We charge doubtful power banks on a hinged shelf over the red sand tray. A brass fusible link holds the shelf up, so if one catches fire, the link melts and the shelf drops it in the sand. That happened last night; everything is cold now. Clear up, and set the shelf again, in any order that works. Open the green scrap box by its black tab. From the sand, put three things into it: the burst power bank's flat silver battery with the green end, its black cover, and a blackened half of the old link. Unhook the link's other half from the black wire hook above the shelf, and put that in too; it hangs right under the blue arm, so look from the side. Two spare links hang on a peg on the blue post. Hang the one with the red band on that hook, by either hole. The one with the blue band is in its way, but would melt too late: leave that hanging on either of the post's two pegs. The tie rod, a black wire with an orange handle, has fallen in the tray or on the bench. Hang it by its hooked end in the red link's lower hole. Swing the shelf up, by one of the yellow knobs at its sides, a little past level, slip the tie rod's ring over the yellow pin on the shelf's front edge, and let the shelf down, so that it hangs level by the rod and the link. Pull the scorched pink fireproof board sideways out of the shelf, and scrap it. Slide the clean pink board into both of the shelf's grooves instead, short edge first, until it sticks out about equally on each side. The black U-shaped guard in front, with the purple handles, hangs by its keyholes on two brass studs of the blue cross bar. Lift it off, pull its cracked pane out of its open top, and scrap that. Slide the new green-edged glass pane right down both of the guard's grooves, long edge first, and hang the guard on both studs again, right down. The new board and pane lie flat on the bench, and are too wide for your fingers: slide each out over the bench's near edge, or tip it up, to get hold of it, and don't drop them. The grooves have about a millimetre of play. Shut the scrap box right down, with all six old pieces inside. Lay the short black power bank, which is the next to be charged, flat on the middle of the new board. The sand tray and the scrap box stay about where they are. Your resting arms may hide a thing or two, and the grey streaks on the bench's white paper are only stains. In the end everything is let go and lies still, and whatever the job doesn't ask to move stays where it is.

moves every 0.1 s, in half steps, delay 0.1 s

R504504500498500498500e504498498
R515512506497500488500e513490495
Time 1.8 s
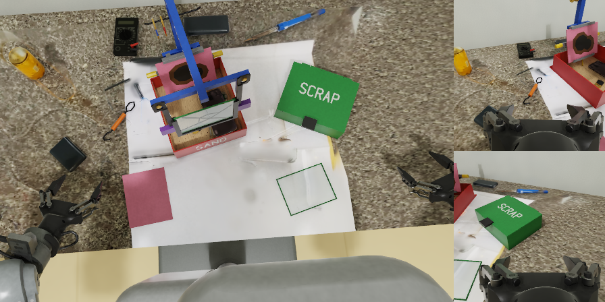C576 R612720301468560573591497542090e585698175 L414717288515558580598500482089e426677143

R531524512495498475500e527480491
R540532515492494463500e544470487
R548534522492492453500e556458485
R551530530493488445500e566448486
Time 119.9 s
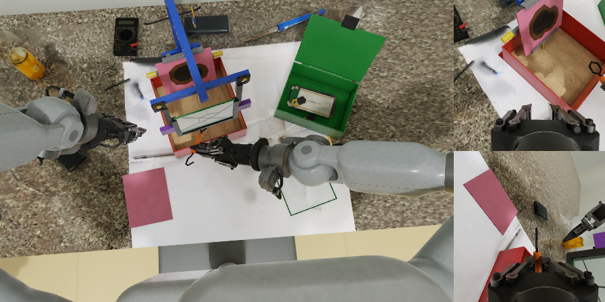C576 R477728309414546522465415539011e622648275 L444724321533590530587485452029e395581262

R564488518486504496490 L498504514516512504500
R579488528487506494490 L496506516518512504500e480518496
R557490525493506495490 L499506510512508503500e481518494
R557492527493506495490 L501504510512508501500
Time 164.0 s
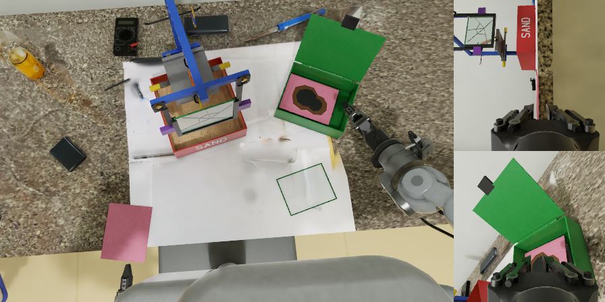C576 R576728339469552580563574477021e643629224 L434759239502500600499600500021e402674154

L495496524
L496496514
L501498506
L500498504e511498489
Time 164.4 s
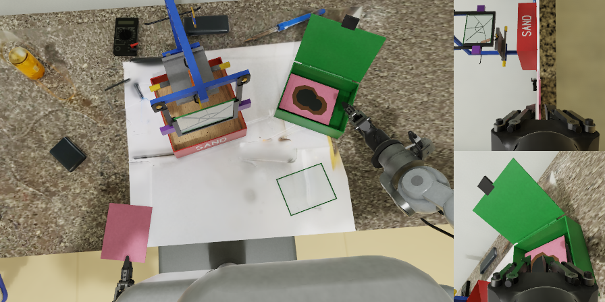C576 R576728339469552580563574477021e643629224 L434759241501500600500600500017e405674152

L500498504500500502483e511498489
L498500500500498500483
L500500500500500500490
hold
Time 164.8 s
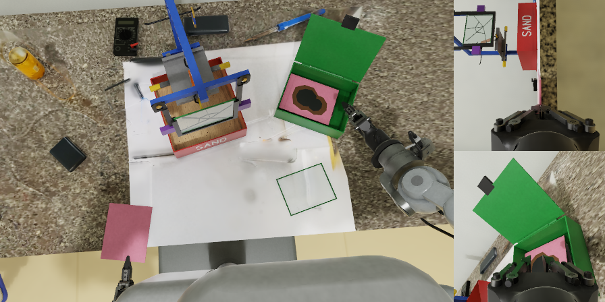C576 R576728339469552580563574477021e643629224 L434758242501500600500600500003e406674151

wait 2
L498486502
L500470502
L500458500e503468476
L500458502e512466471
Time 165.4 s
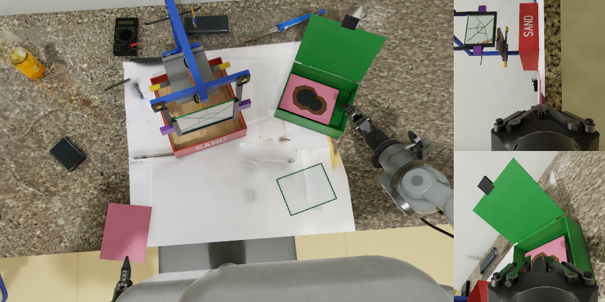C576 R576728339469552580563574477021e643629224 L434755242502501600499600499003e404671151

L496474500
L498488502
L502496502
L502496502
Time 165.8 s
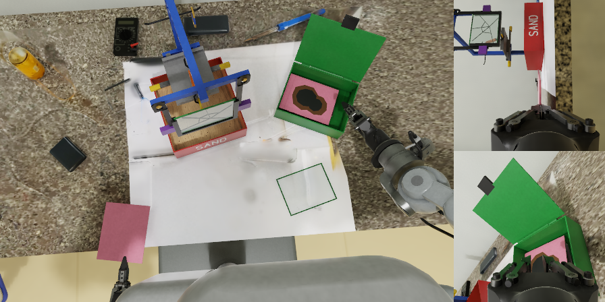C576 R576728339469552580563574477021e643629224 L434751242501501600499600499003e404667148

L502496502
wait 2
L490472535500508500498
L480446568498514500498
L473426589500518500498
L481424588500518500498e429446538
L481426588500520500498e432446544
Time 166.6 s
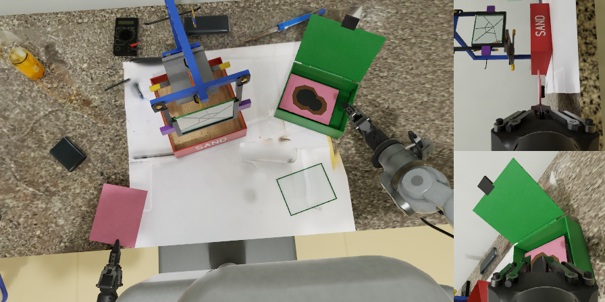C576 R576728339469552580563574477021e643629224 L429741257513503599499600497003e391658155

L479426588500518500498
L479428588500518500498
L483428587498520498498
L485430587498522498498
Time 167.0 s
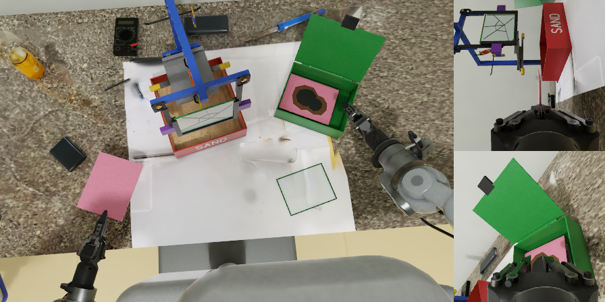C576 R576728339469552580563574477021e643629224 L425729272524505597498600495003e379648165

L488434585500522500498
L493446576500522500498
L498456566500522498498
L498470550500518498498
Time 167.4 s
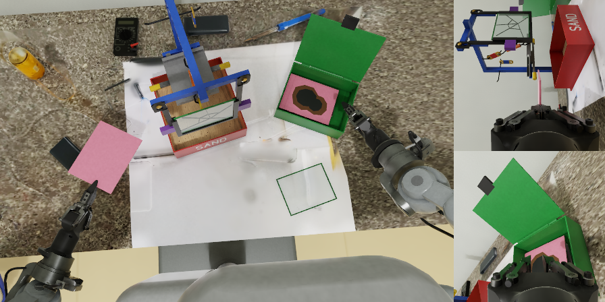C576 R576728339469552580563574477021e643629224 L423718288538506592499600494003e369637180

L497474554500520500498
L501474561498526500498
L500476552502520500498
L502480551502520498498
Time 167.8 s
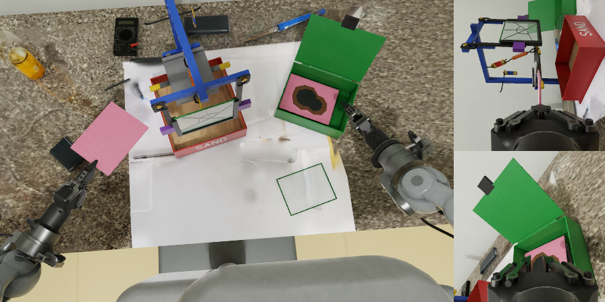C576 R576728339469552580563574477021e643629224 L423712298553506585499600494003e366634187

L509482560500528496498
L504482553502522498498
L502490553502522500498
L507496559502530498498
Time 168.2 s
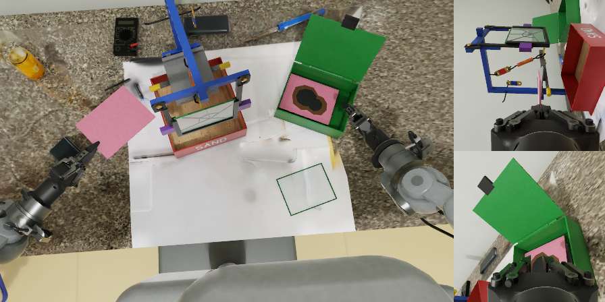C576 R576728339469552580563574477021e643629224 L425709308566504575501600494003e363633201

L504492551504520500498
L498510546504520502498
L500518548504526500498
L502512551504522502498
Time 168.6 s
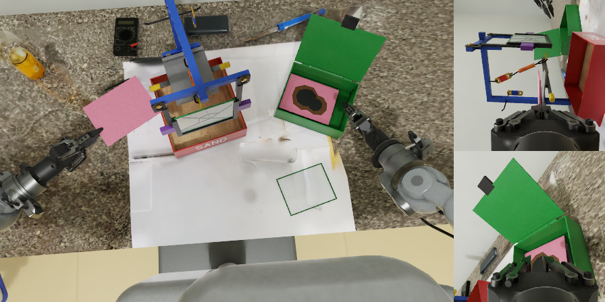C576 R576728339469552580563574477021e643629224 L427709317578501562501600496003e362631222

L493518537504516502498
L496520534504516500498
L502518536504516502498
L497514528504512502498e515522540
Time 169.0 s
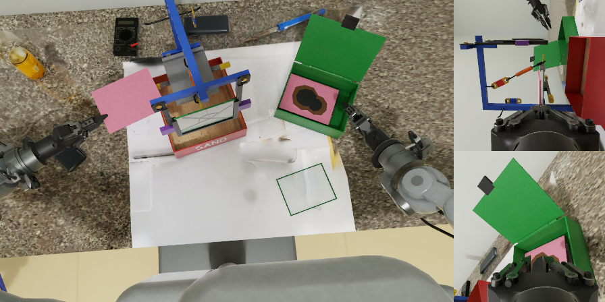C576 R576728339469552580563574477021e643629224 L428712325586500551500600499003e366632242

L495510522504508500498e511520524
L502504518
L509502511
L509500509500502500498
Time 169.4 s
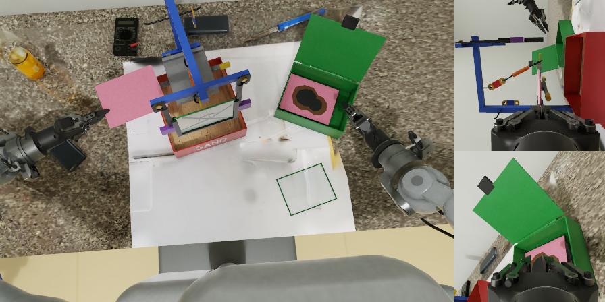C576 R576728339469552580563574477021e643629224 L428714329589500546500600501003e369635248

L511500509
L511500509
L509500509502502500498
L507500507
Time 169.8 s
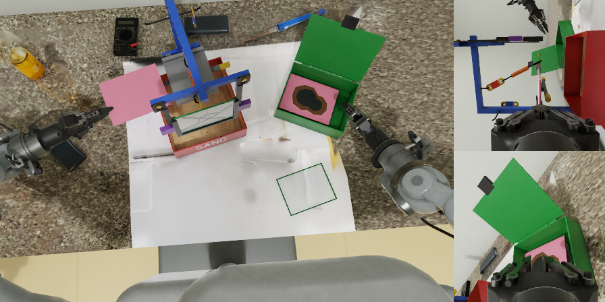C576 R576728339469552580563574477021e643629224 L430714330589500545499600500003e370636250

L503498506
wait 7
L504498502
L510496503
L512496503
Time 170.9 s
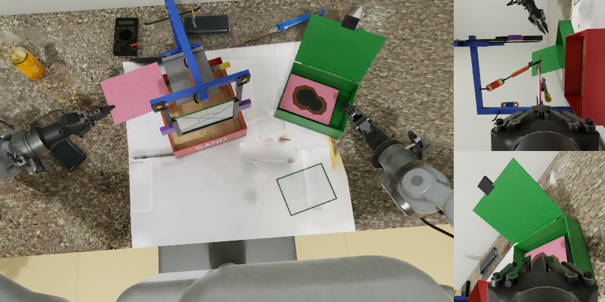C576 R576728339469552580563574477021e643629224 L431714331589500545499600501003e370636251

L512496503
L510498503
L510500503
L508502501
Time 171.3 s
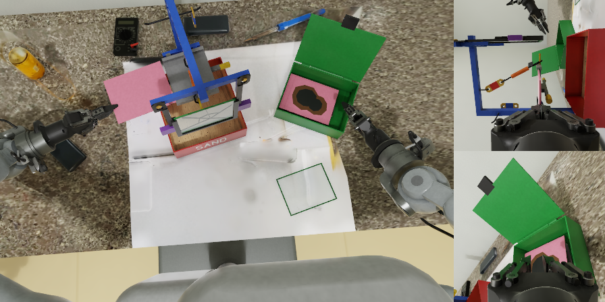C576 R576728339469552580563574477021e643629224 L433714332589500545499600501003e370636251

L506504497
L506504497
L506502501498504500498
L507502505
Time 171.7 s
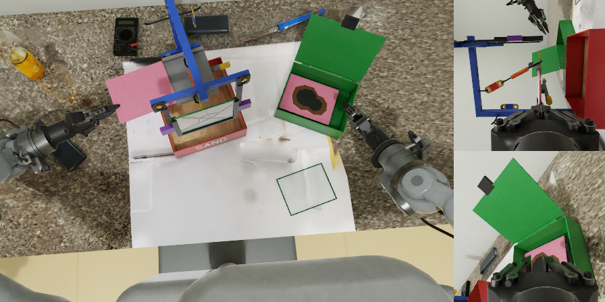C576 R576728339469552580563574477021e643629224 L434714332590500545500600501003e371636251

L507500507
L504502502
hold
hold
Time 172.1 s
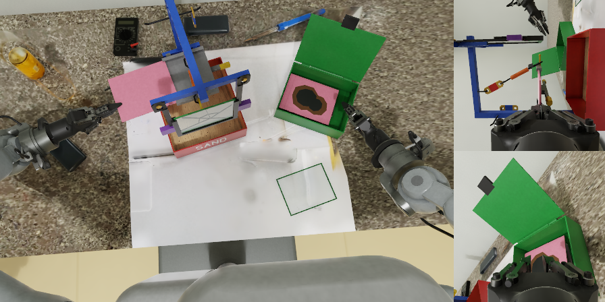C576 R576728339469552580563574477021e643629224 L435714333590500543500600501003e371636253

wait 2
L505500505500504500498
L511500509
L517500512500506500498
L521500513
L536500516
